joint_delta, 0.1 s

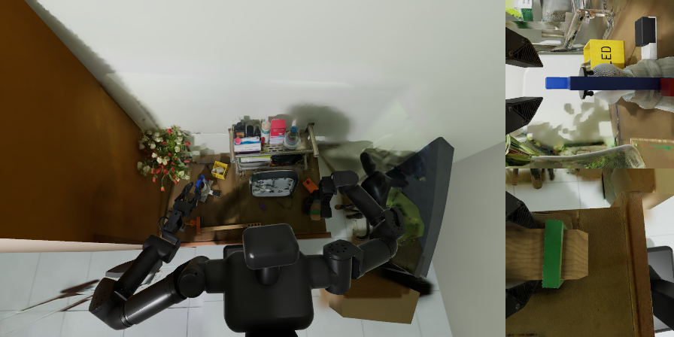R joints -36 -62 53 -93 31 -59 77, 285 -312 42, -18 3 -98, 10 99 1, 54. L joints 69 64 30 -129 -129 8 -6, 390 317 189, 88 -33 -34, 36 93 4, 36. Camera 72 40 1344, 33 -1 -94, -4 -100 0

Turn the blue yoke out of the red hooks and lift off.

R500500500500500500500492 L500500500500500500500499
